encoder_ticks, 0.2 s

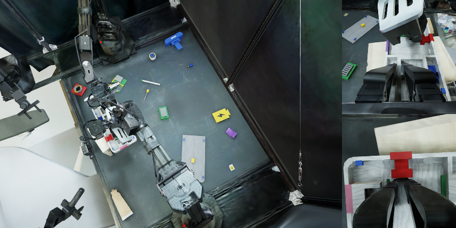R joints 7 20 -9 30 79 -90, -163 -29 155, -48 -5 -87, -5 100 -3, 6. L joints -29 -7 38 72 27 -91, -124 54 161, 5 -82 -58, -100 -6 0, 7. Camera -40 -298 1037, 13 27 -95, 90 -44 0
2128,2270,1943,2386,2948,1027,6,1714,1971,2483,2873,2360,1011,7

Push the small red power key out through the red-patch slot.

2144,2261,1930,2397,2948,1038,4,1714,1971,2483,2873,2360,1011,0
